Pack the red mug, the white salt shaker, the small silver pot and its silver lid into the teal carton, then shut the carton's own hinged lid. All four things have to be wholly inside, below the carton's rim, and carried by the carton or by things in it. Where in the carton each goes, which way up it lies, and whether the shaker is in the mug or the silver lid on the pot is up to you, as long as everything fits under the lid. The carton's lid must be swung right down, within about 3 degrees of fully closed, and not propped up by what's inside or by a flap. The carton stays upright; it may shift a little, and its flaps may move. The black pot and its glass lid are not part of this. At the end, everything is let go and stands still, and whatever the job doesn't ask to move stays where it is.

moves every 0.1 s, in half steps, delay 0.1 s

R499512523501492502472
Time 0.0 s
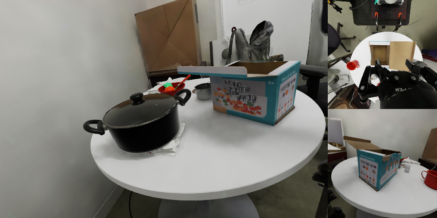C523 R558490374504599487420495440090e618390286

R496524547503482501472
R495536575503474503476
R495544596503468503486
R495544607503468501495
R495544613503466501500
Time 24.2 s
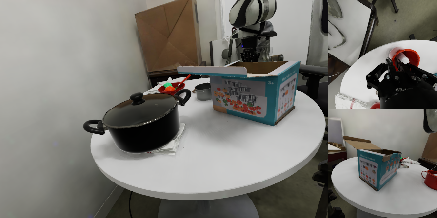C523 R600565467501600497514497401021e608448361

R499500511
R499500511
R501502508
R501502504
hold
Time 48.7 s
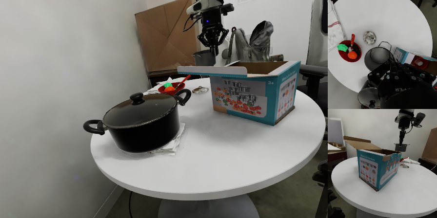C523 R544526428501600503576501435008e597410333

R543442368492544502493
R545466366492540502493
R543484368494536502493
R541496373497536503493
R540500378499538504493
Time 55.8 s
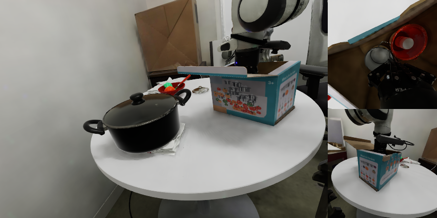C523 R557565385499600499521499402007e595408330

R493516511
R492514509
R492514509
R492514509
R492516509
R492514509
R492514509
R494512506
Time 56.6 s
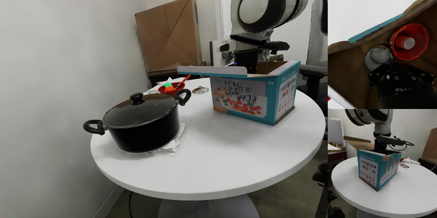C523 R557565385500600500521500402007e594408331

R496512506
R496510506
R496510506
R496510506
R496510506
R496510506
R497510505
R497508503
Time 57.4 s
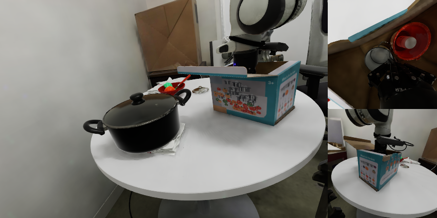C523 R556566385500600500520500402007e594409331

R499504503
hold
hold
hold
hold
R501500497500500500514
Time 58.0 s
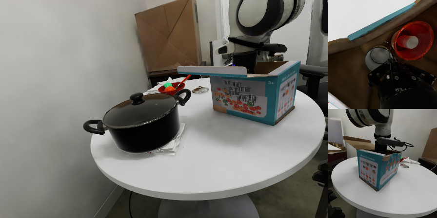C523 R556567386500600500520500402007e594410332

R501500497500500500511
R501500497500500500510
hold
hold
hold
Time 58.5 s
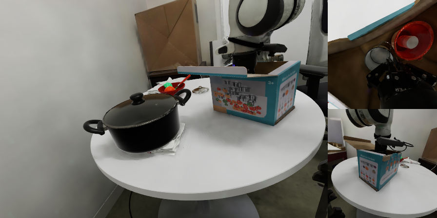C523 R556567386500600500520500402018e594410332

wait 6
R503484497508500506500
R503468495514500510500
R504436494513500508500
R508404491508500506500
R508366498506500504500
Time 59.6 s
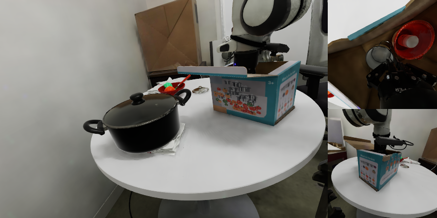C523 R555565386497600505520505402018e595408330

R506342498
R500340519499510503500
R494348540497520505500
R486368566496530508500
R474386588495536510500
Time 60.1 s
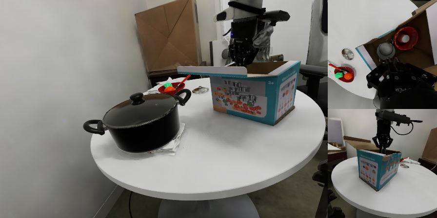C523 R554543391495600509515509402018e602398316

R468416595493536511500
R466442595493534511500
R465460593490532509500
R473482566492522507500
R472498570492522507500
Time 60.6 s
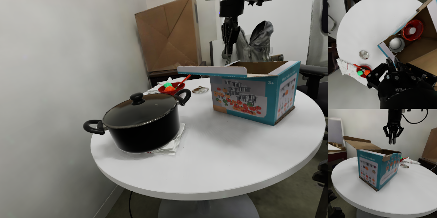C523 R550526407492599511494511401018e603397314

R470508577492522509500
R466512589490526509500
R472510570492518507500
R471522573492520509500
R467532574492524509500
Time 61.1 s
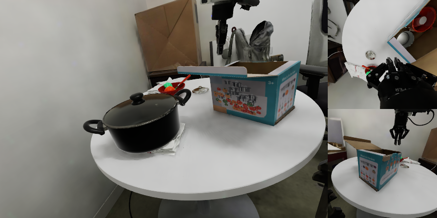C523 R547526421491599512479510403018e600402324

R464540583493528511500
R469532567492520509500
R467542567492520509500
R466548570494522508500
R464554577495526510500
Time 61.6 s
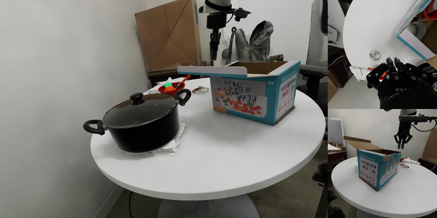C523 R543533432489599512466508406018e597410334

R469542560495520510500
R467546566497520509500
R465548572497522509500
R462552584499526511500
R467542567499520509500
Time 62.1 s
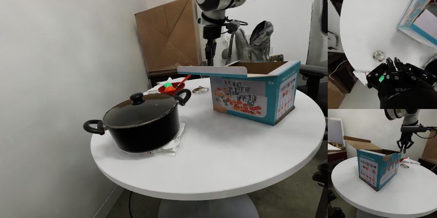C523 R540542442488599512453505412018e593419342

R466546570499520511500
R466544570499520511500
R467542572499522511500
R470540569499520509500
R474530555499514509500
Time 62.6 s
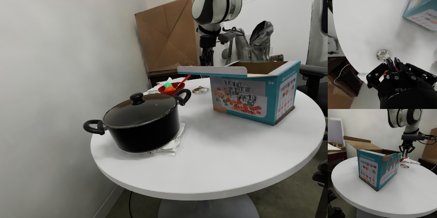C523 R537550451486598513444504418018e590429348

R475524546498512507500
R477518539498510507500
R480514536498510507500
R481512531496510508500
R484510528496508506500
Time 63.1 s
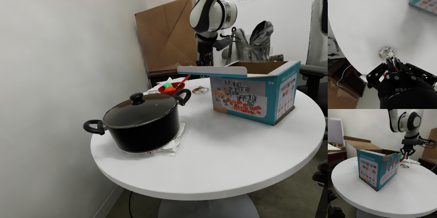C523 R535555458486598516438503422018e588438352

R485510526496508506500
R487510525496508506500
R487508523496508506500
R488504516496506506500
R489500512495504504500
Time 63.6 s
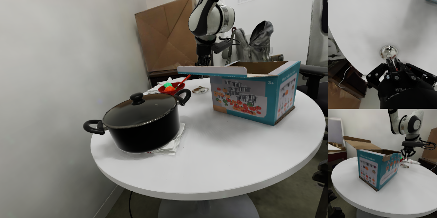C523 R534558462485597517434503425018e587443354

R492498509495502504500
R492496507495502504500
R494496506495502504500
R495496504493502504500
R495496504493502504500
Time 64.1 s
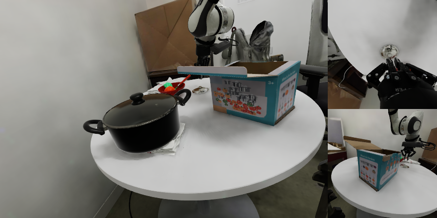C523 R533559462485597517434503425018e586444354

R495496504495502504500
R494496506495502504500
R496496506495502504500
R496496506495502504500
R495496504495502504500
R495496504495502504500
R495496504495502504500
R495496504495502504500
R495496504495502504500
R495496504495502504500
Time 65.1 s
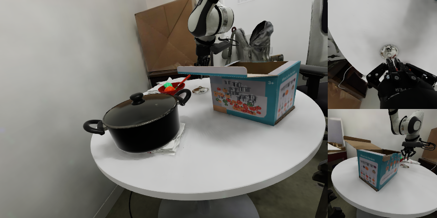C523 R533558462485598516434502425018e586444354

R495498504
R497500503
hold
hold
hold
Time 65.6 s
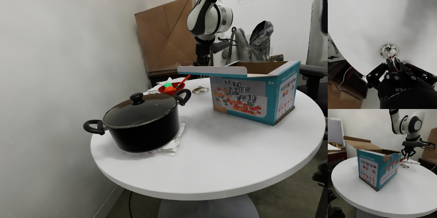C523 R533558463484598515432500426018e586445355

hold
hold
hold
R496518506500498500522
R491536511500498500522
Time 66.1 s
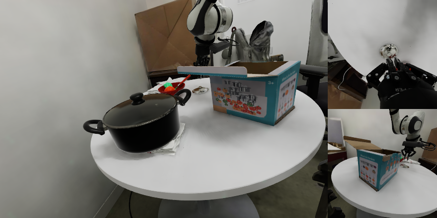C523 R532558463484598514433500426020e586446355

R488554514502498499519
R488560516503500501509
R488558516
R489546518
R490528520
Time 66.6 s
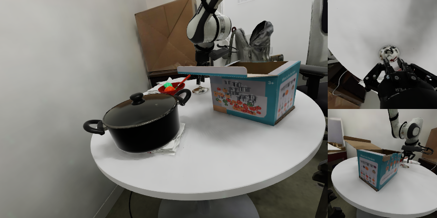C523 R531567463484598513433499425041e585453357

R491520518
R494516515
R495516512
R497518509
R497520509
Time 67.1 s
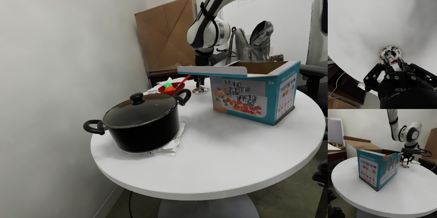C523 R531571465484598513433499425041e584457357

R497520509
R497514511
R497508511
R497504511
R497500511
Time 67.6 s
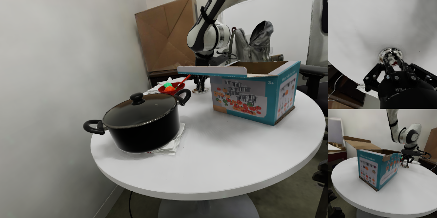C523 R531574464484598513433499425041e584460358

R497500509
R497500509
R499500509
R499500509
R499500509
R499500509
R498502507
R498502507
R498502507
R498500507
R498500507
R498500507
R498500507
R498500507
R498500507
R498500507
R498500507
R499500504
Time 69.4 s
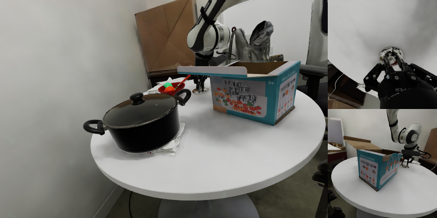C523 R530574465484598514433500425041e584461358

hold
hold
hold
hold
R502500499500500500460
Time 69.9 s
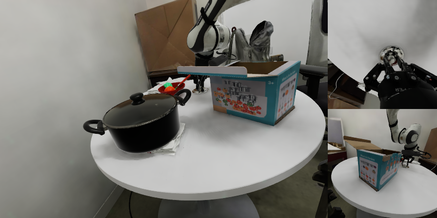C523 R530574466483597515433500426041e584461358

R501500497498500501460
R501502497498500501464
R503506495497500499474
R504508492497500499482
R504508492497500499482
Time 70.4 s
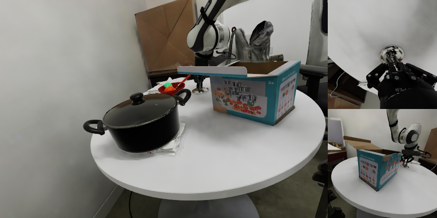C523 R530573467483597516433501426018e584460358

R504508492497500499482
R504508492
R504508492
R504508492
R504508492
R505480490
R505452488
R515418462497502499490
R524386438497504499490
R534360411497508499490
R530380419497508499490
R537378402498510501490
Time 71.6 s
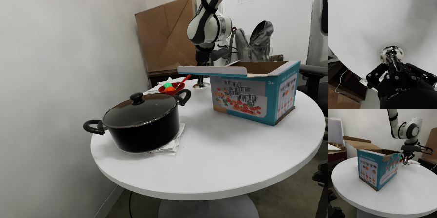C523 R532563462483597516433500426018e585449355

R543380392498510501490
R547372380500512500490
R539396399500510500490
R539388395500510500490
R543384392500512500490
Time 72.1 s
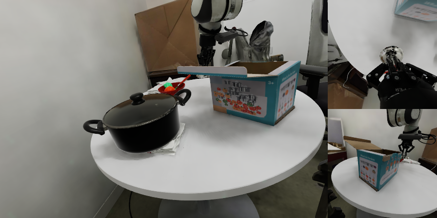C523 R537547449484598515430500428018e589426345

R548374381502514499490
R541398405503512501490
R540392397503510501490
R542412396503510501490
R545426391503510501490
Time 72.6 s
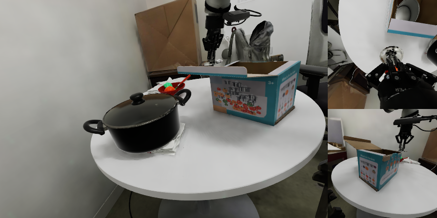C523 R542531434485598515427499432018e594409332

R545436387503510501490
R534452411504508501490
R534466411504508501490
R536480409504508501490
R541488398504508501490
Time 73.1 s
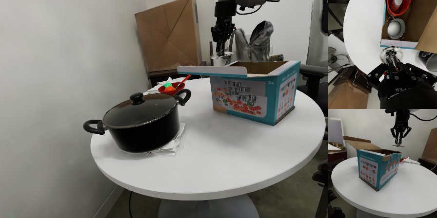C523 R548524420485598515424499435018e600400319

R534488417504508501490
R535488413504508501490
R534488416504508501490
R534490416504506501490
R532488422506506500490
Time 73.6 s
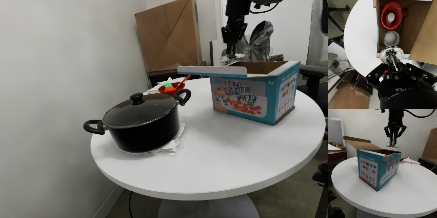C523 R554526406486598515422498438018e604395311

R525486439506504500490
R519484450506504500490
R517484456
R515486462
R514486464
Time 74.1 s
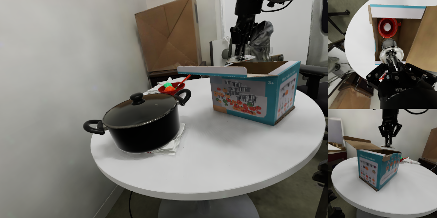C523 R557527397486598516421499439018e607393305

R513486468
R512484471
R510484472504504501490
R510486472
R507484477
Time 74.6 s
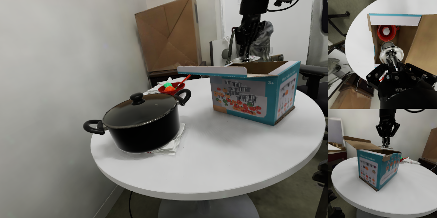C523 R559528393486598516420499440018e608392302

R505484482
R503484489
R501484491
R501484491
R501484491
R501484491
R501484491
R501484491
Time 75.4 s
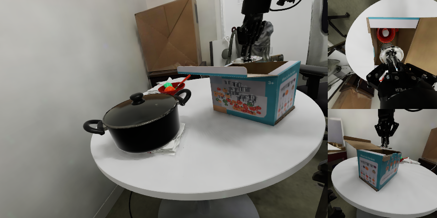C523 R560528391487598516420499440018e609392301

R501486491
R502490493
R503494497
hold
hold
